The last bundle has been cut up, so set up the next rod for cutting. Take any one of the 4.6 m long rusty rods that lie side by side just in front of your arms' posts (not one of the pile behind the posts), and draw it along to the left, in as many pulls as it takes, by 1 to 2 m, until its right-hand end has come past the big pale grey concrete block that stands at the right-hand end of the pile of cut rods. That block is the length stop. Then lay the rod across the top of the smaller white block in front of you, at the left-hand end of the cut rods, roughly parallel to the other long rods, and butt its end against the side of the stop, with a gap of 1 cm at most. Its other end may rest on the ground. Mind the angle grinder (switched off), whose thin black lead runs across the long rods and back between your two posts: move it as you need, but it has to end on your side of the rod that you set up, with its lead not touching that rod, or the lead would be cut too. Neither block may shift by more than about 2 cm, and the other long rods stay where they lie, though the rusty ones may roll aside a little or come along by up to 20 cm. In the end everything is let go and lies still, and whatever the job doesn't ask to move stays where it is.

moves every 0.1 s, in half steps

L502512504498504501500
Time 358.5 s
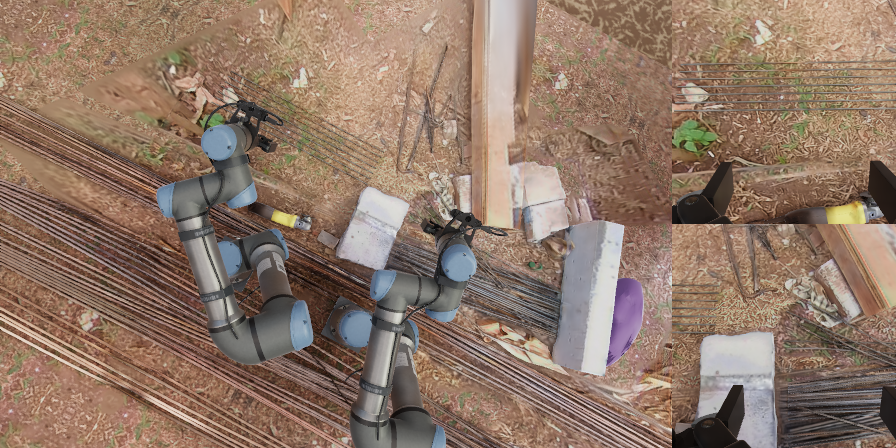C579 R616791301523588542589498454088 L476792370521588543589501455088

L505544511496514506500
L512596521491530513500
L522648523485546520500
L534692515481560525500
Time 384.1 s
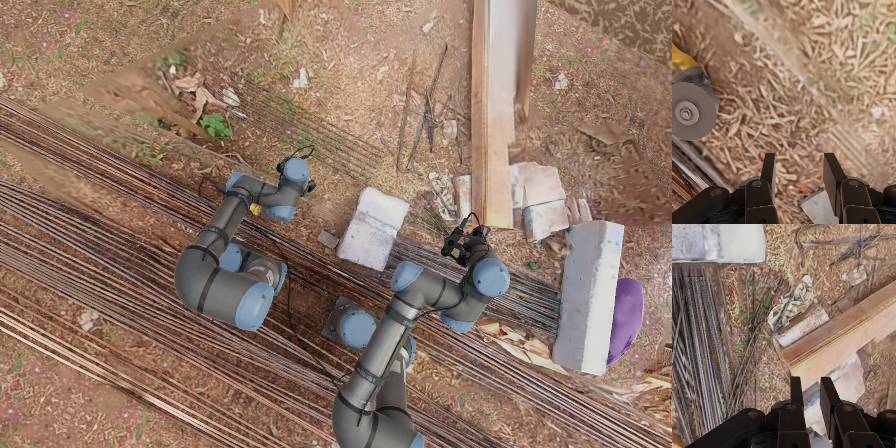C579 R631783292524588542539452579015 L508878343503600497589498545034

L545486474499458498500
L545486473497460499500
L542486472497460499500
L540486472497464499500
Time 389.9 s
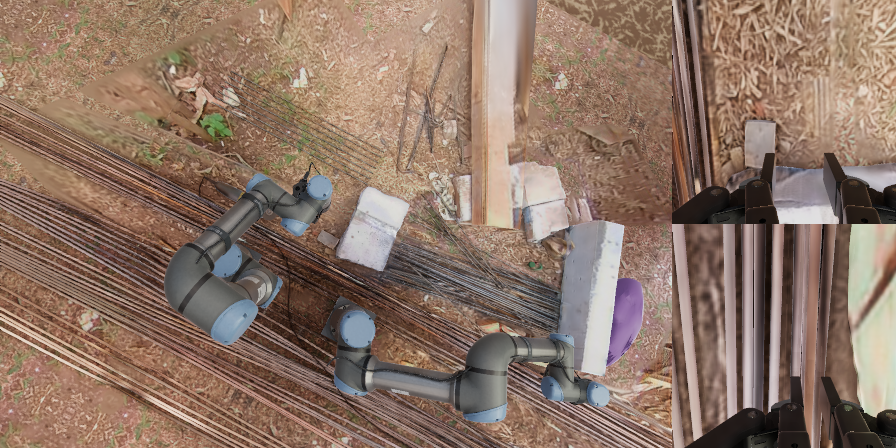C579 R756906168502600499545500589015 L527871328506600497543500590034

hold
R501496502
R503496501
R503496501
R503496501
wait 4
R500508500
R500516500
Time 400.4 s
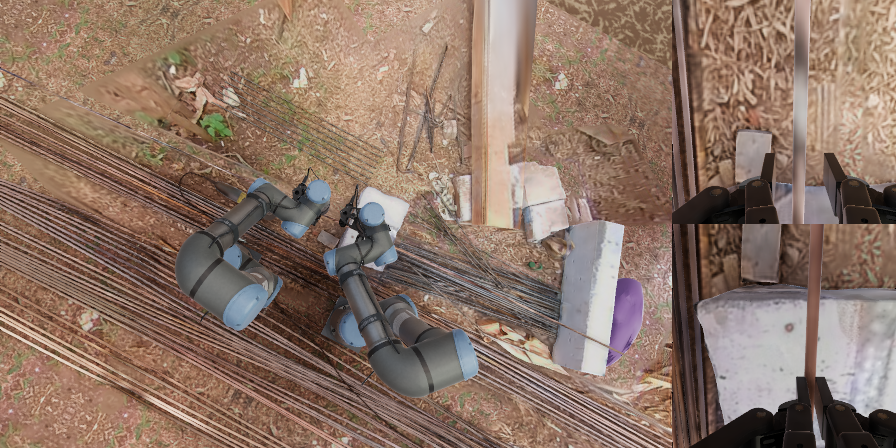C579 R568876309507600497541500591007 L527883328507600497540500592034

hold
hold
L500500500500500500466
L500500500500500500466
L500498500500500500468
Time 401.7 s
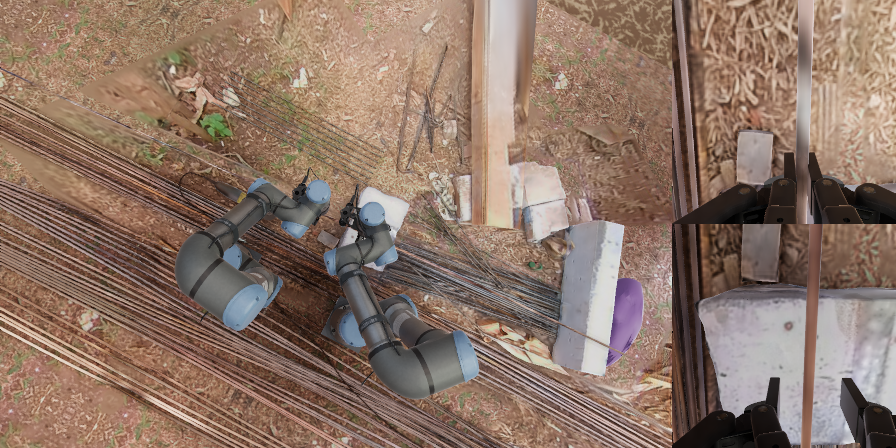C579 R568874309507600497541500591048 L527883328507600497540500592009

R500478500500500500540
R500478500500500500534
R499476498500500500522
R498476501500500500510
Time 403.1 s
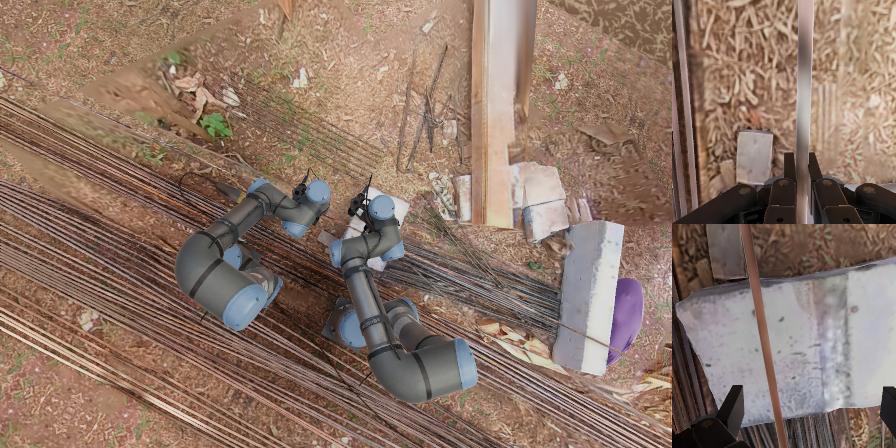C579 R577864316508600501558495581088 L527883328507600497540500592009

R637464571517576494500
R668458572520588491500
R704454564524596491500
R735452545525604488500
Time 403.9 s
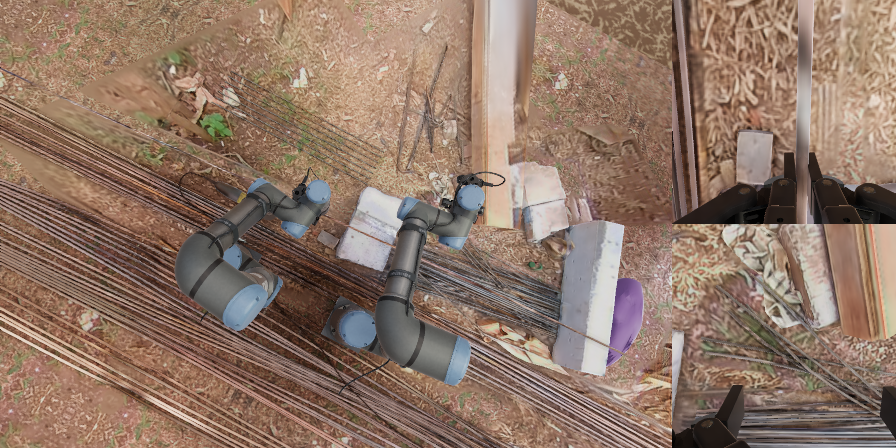C579 R659847325531595508590474465088 L527883328507600497540500592009

R705472429519578489500
R726470392525588486500
R705474400522578485500
R691478375519574484500
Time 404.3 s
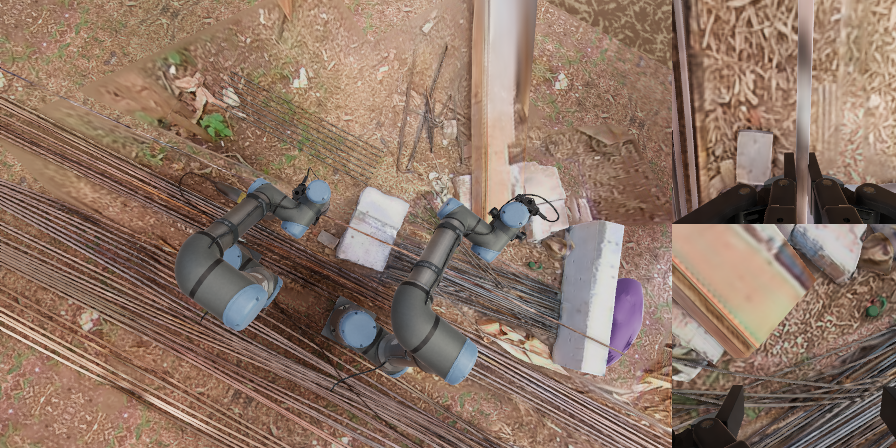C579 R695842309541591503561475425088 L527883328507600497540500592009

R700476343521580484500
R679478355520572486500
R656484343519568484500
R651482317518572481500
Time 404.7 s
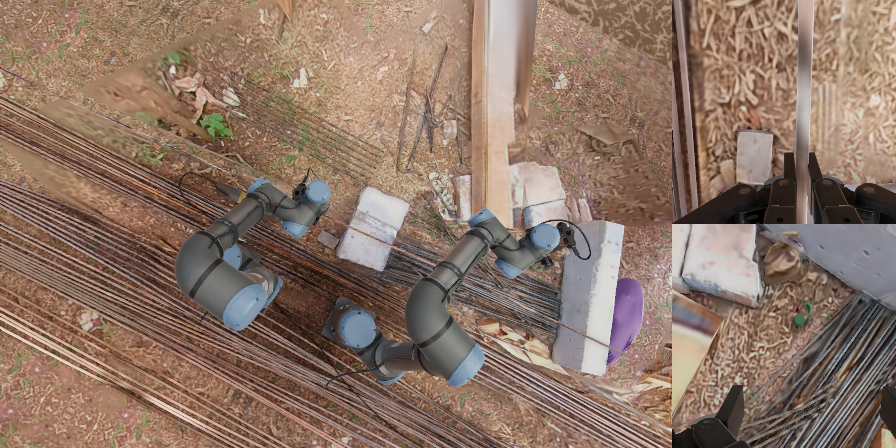C579 R726838282549587494520481404088 L527883328507600497540500592009

R636484333517564483500
R609488337513558485500
R600490327515556484500
R621486272517572479500
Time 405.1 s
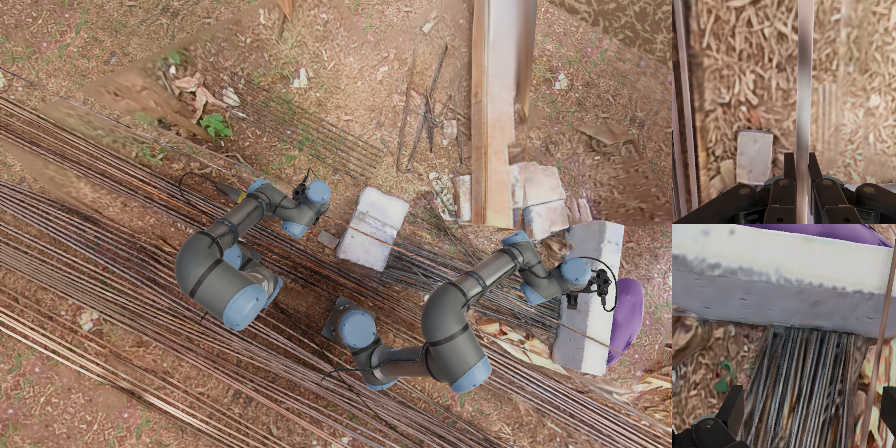C579 R749835249554582481478491403088 L527883328507600497540500592009

R587490307513556481500
R558492354508542485500
R532498408507526490500
R515500460503512496500
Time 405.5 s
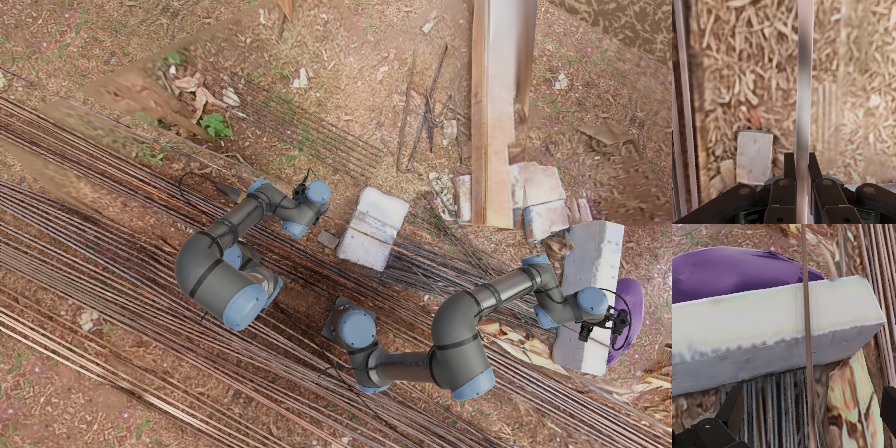C579 R759833224555579472455500411088 L527883328507600497540500592009

R502504490
hold
R499504503
hold
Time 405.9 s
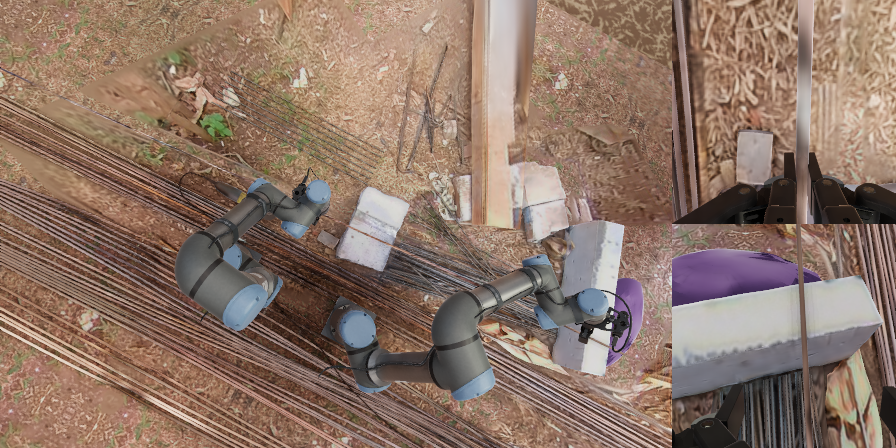C579 R759834223555579471454500411088 L527883328507600497540500592009

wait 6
L496500506
L484500523
L464500546
L441500567
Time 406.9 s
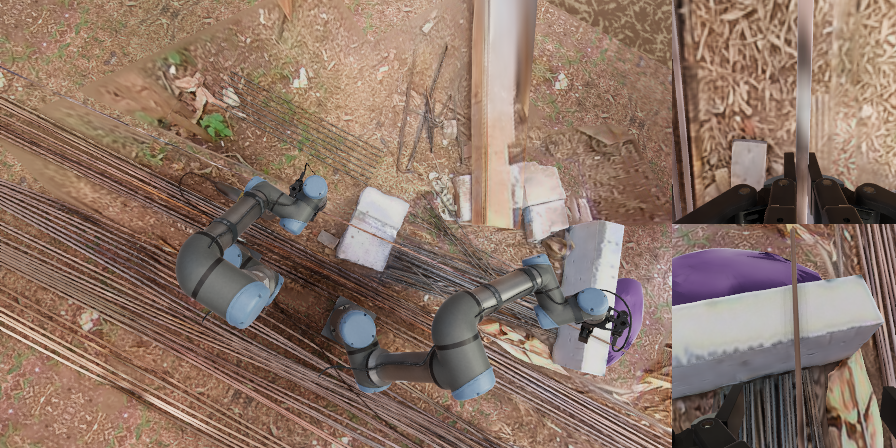C579 R759834224555579471454500411088 L523883333507600497540500592009

L417502583500502500492
L397502592
L378504594501502502492
L363502590
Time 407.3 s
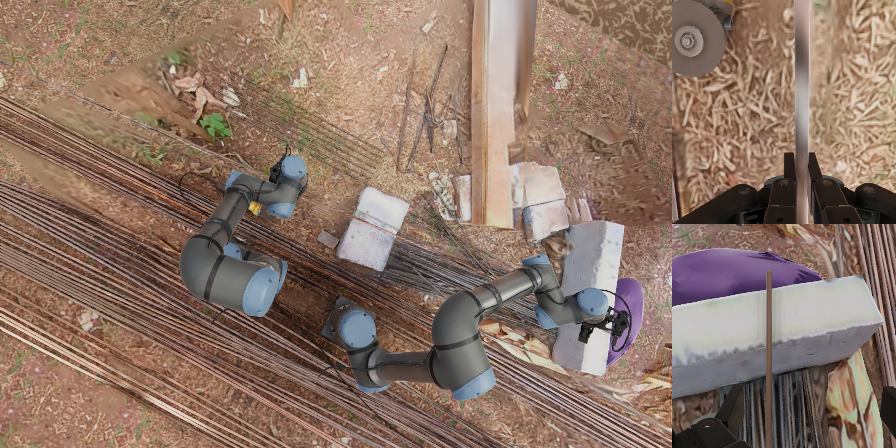C579 R759834224555579471454500411088 L505883349506600497541500591009

L348504582501502502492
L341502570
L337504554500504500492
L340502540
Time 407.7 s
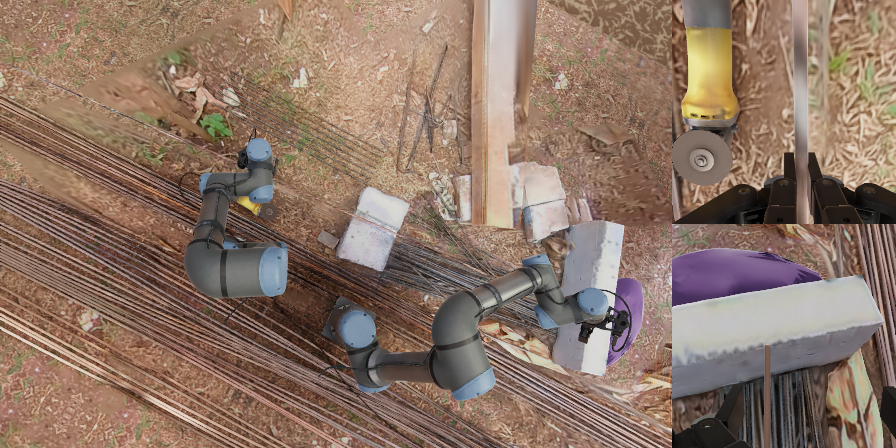C579 R759834224555579471454500411088 L476884361506600498542500591009

L345502524
L359502511498502501492
L378502499
L401502496
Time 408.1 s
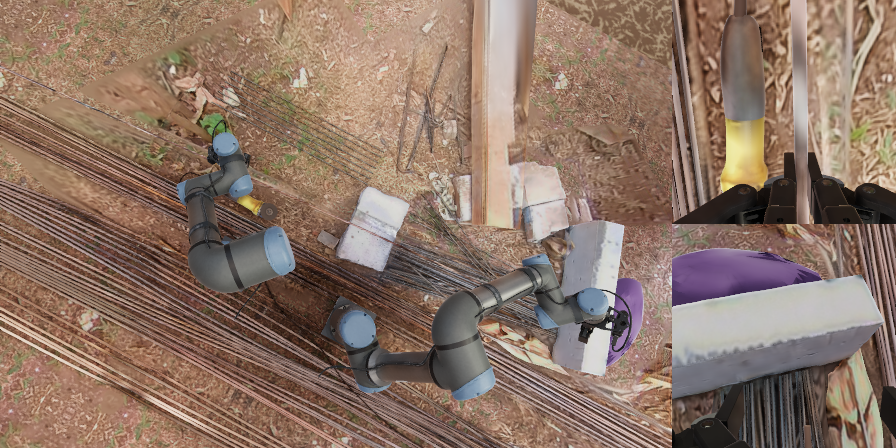C579 R759834224555579471454500411088 L452884363506600497544500590009

L426500493499502498492
L454502495
L480500496
L496500500
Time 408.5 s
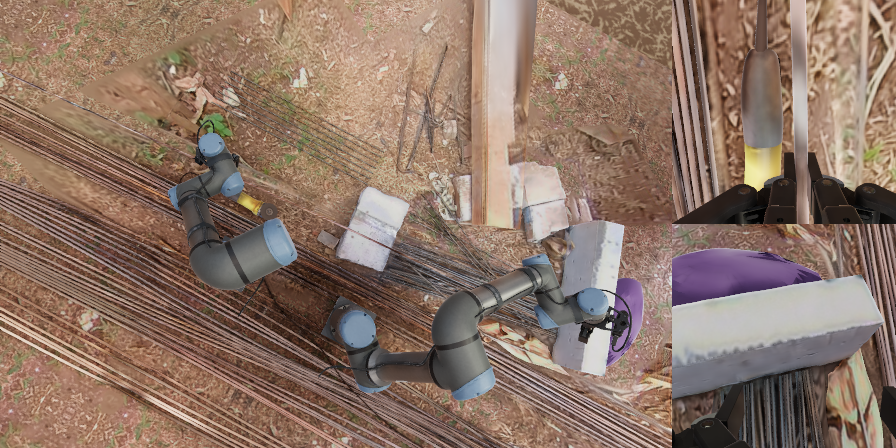C579 R759834224555579471454500411088 L444884362507600496544500590009

hold
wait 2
L494498507
L477492526
L449480557
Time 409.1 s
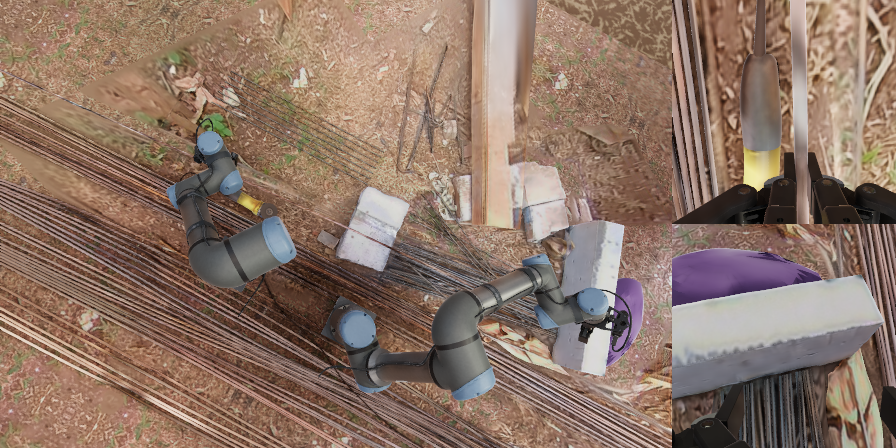C579 R759834224555579471454500411088 L442883365507600496544500590009

L417470587
L390466609
L363470623
L341474632
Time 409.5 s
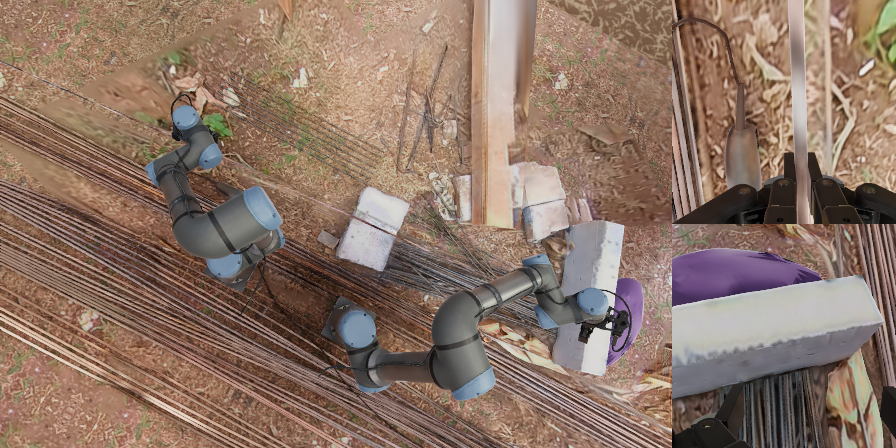C579 R759834224555579471454500411088 L422878384507600496544500590009

L320482635
L305492631
L294506621501500502492
L290518607
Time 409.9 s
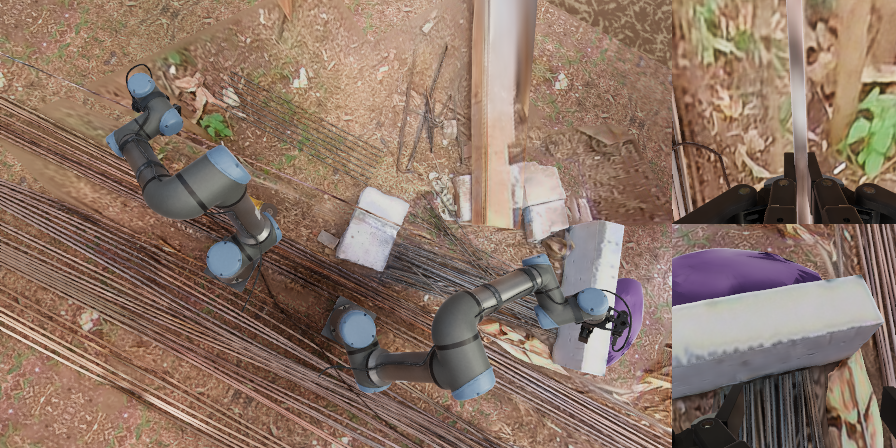C579 R759834224555579471454500411088 L387877407506600497544500590009

L291528591
L298536574
L315542553
L337542539
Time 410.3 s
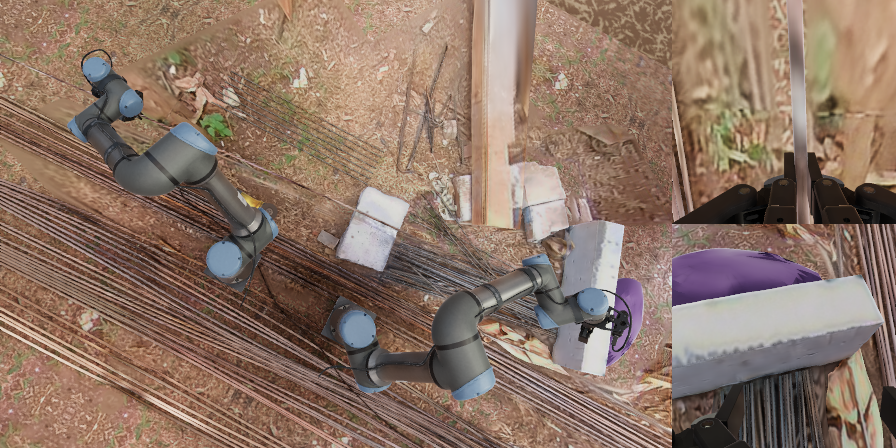C579 R759834224555579471454500411088 L352883420506600497544500590009

L366538525
L399530516
L438520509
L473510504
